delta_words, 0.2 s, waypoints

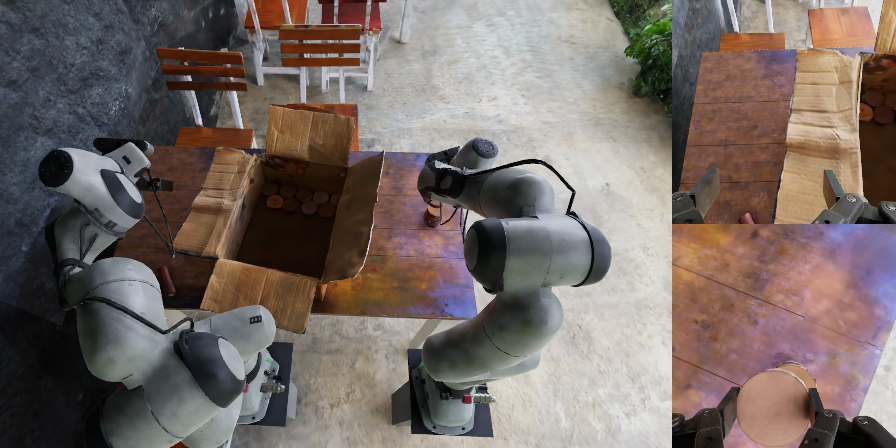R 334 1091 710, -8 97 22, 94 0 35, 60. L -480 852 589, 3 87 49, 100 0 -7, 87. Camera 1242, 0 87 49, 100 0 0

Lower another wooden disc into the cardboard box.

R left 31 up 80 near 10 ccw 2 close 20 L right 0 open 1
